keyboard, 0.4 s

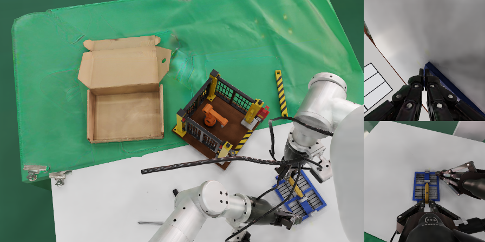R 328 957 156, 13 97 -22, -87 0 -49, 14. L 343 964 28, 82 57 -9, -44 71 54, 2. Camera 988, 0 94 33, 100 0 0

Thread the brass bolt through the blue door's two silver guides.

R> d2 s5 q1 x3
